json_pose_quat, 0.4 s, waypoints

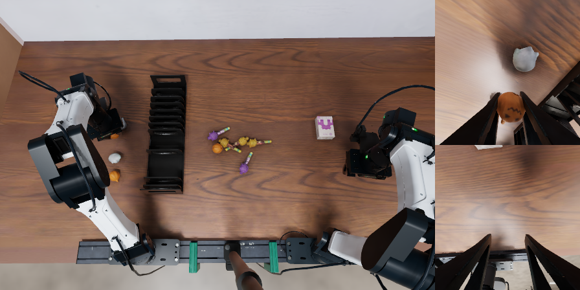R 215 -349 121, 0 0 -100, -11 -99 0, 50. L 362 381 58, 3 -1 -100, 42 -91 2, 30. Camera 19 36 899, 34 1 -94, 0 -100 -1
{"right": {"position": [0.215, -0.349, 0.121], "rotation": [0.002, -0.998, 0.057, 0.002], "gripper": 0.050}, "left": {"position": [0.362, 0.381, 0.058], "rotation": [0.008, 0.977, 0.215, 0.012], "gripper": 0.030}}

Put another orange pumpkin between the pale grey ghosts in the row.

{"right": {"rotation": [0.002, -0.998, 0.058, 0.003]}, "left": {"position": [0.360, 0.381, 0.020], "rotation": [0.004, 0.984, 0.176, -0.004], "gripper": 0.025}}
